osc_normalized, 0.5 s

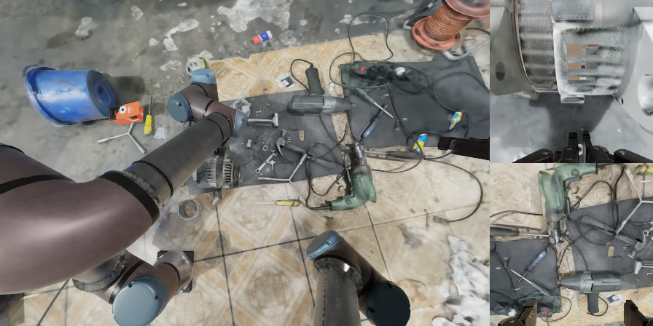R 372 -374 427, 48 1 -88, 1 100 2, 88. L 486 176 20, -50 0 -87, 0 100 0, 8. Camera 258 40 739, 23 1 -97, 0 -100 -1

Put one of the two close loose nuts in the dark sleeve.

[0.000, 0.000, 0.000, 0.000, 0.000, 0.000, -1.00, 0.222, 0.053, 0.557, 0.000, -0.042, 0.000, 0.99]
